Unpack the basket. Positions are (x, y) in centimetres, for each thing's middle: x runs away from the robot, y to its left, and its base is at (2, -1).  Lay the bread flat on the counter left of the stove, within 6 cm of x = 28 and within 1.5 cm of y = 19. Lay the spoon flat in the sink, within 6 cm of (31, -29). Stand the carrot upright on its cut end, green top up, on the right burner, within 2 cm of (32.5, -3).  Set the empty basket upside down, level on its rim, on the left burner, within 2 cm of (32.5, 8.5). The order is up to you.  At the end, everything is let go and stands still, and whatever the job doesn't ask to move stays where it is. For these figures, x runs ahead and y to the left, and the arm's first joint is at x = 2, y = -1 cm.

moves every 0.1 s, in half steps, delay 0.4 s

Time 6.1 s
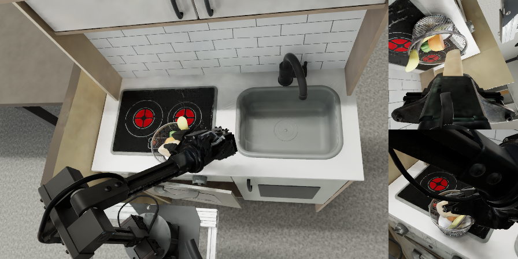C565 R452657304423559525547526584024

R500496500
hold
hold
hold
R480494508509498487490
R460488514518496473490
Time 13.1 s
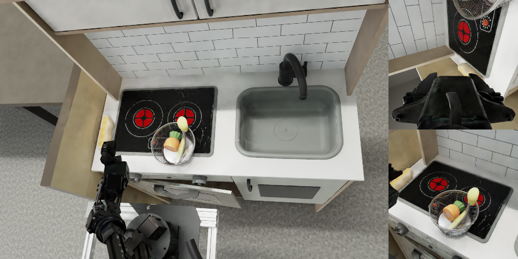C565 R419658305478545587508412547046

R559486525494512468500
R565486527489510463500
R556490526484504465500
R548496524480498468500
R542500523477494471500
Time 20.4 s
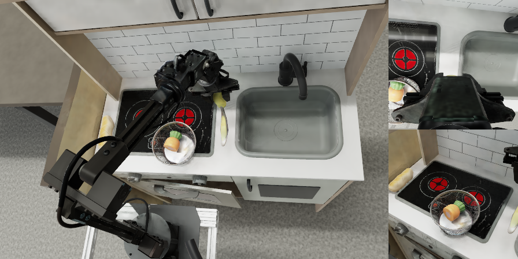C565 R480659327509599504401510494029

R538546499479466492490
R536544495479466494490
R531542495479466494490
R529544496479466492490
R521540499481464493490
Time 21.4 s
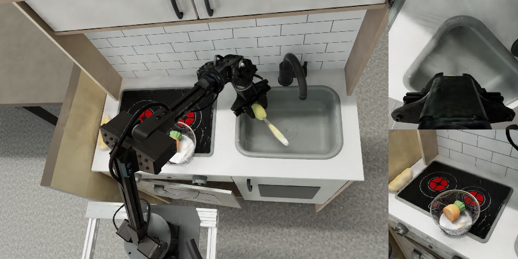C565 R498678325525595480423506436029

R514544485487482498490
R515542483494492499490
R508528488
R503528490
R504528491498500499490
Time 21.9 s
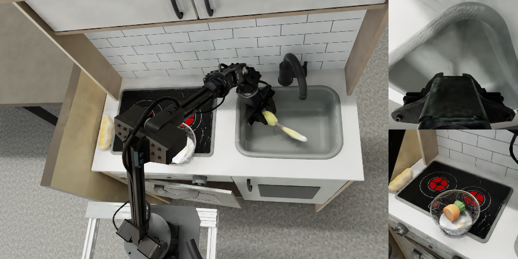C565 R503685323534591475440501420029

R502526492
R501524489
R501524494
R501524494
R501524494
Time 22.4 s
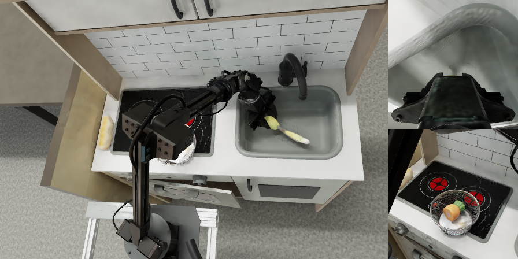C565 R504691322535590475442499418029

R499522497
R501522498
R499522497
R498514499499498497526
R499510497499498497526
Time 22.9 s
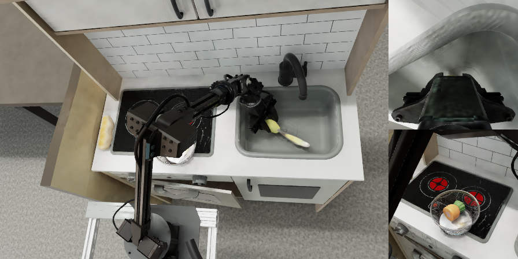C565 R504695321534590474442499418029

R498508499500498500522
R498508499500498500505
R498508499
R499508497
R499506497
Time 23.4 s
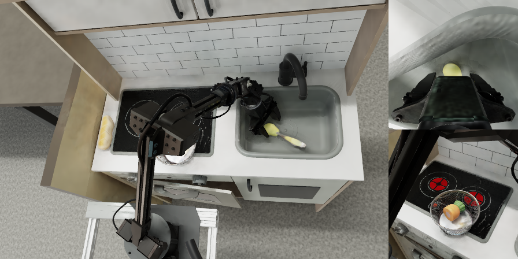C565 R505697321535590474442499418053

R496504498
R498504499
hold
hold
hold
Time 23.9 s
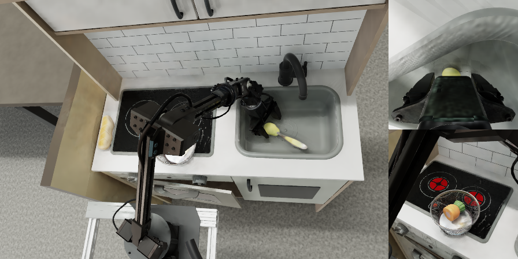C565 R505697321535590475443500418054

hold
R488464510
R478430518499496502500
R459412498501500503500
R444402481504504500500
R429406467504510502500
R425412463504514504500
R423418466506522505500
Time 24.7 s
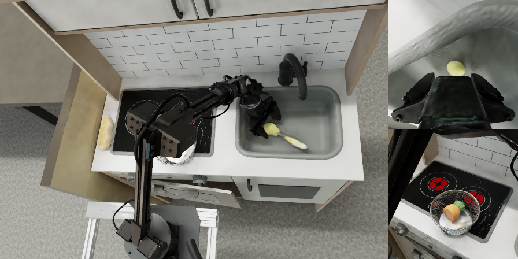C565 R503689320535590473442498418054

R422424468505530507500
R426436474506534510500
R432446480507536508500
R436458484507536508490
R438466490506534510490
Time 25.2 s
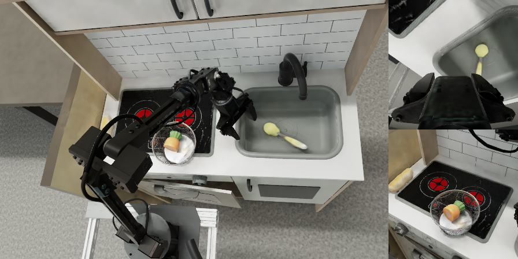C565 R485669311528591469430497429054

R439474492506534510494
R440482495506536510500
R443492498506536510500
R448500501506534510500
R454508504506534510500
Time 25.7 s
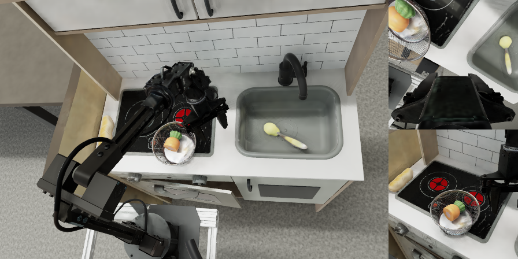C565 R470659308512594467410496457044

R459512506508536511500
R467516508508536511500
R471520506506536510500
R476520504506538510500
R479518503506540510500
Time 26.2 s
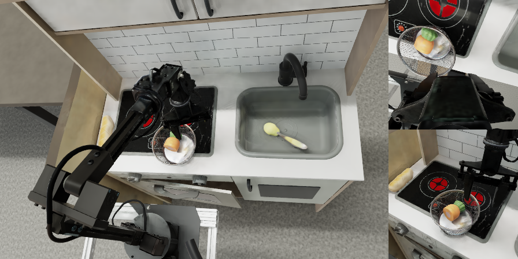C565 R458660309495595470401491489044

R480514504506538510500
R478514505506536510500
R478514505505526507500
R479512503504516506500
R480506504504508504500
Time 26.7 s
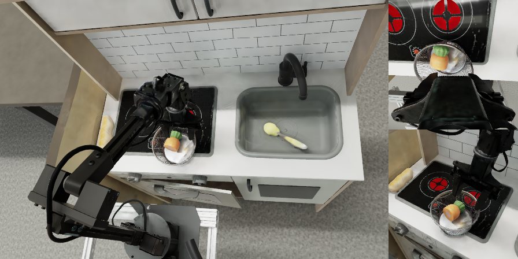C565 R452665311480596479403485520044

R483506503501506503500
R487506503
R486508502500502504500
R486508502
R485506504
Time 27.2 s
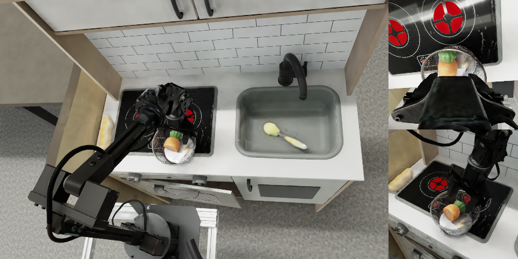C565 R449669311475596484408482535044

R485506504
R487504505
R490502502
R493500501
R493500501
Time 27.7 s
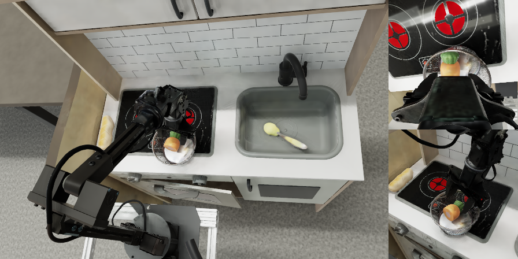C565 R447670311475596486409481536044

R494498504
R494498504
R495498502
hold
hold
